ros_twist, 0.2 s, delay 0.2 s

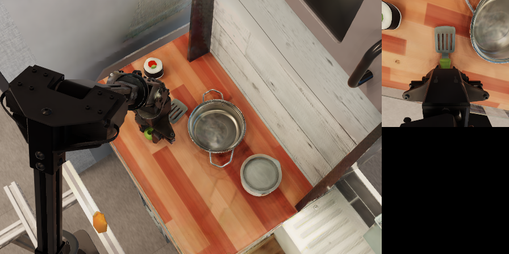R 226 175 17, 0 -1 -100, 28 -96 0, 22. Camera 115 -129 848, 19 31 -93, 85 -52 0

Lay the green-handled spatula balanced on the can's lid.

twist: {linear: {x: -0.006, y: -0.008, z: 0.080}, angular: {x: -0.02, y: 0.02, z: 0.00}}
gripper: {position: 0.009}
